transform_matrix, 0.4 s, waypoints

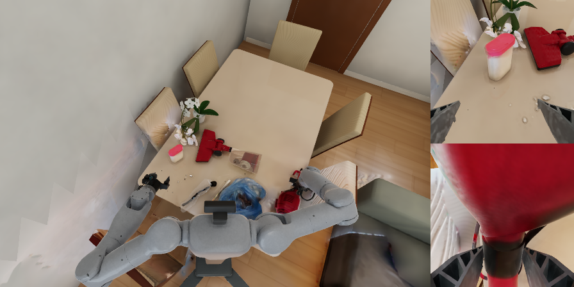R 323 -503 52, 14 -7 -99, 45 89 0, 33. L 352 305 169, 78 -21 -59, -25 -97 1, 83. Camera -146 38 1389, 50 -3 -86, -1 -100 2
right matrix: -0.882 0.450 0.138 0.323 0.445 0.893 -0.069 -0.503 -0.154 0.001 -0.988 0.052; gripper: 0.033
left matrix: 0.574 -0.249 0.780 0.352 -0.138 -0.968 -0.208 0.305 0.807 0.012 -0.590 0.169; gripper: 0.083

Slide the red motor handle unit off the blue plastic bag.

right matrix: -0.882 0.451 0.138 0.323 0.446 0.892 -0.069 -0.503 -0.154 0.001 -0.988 0.043; gripper: 0.000
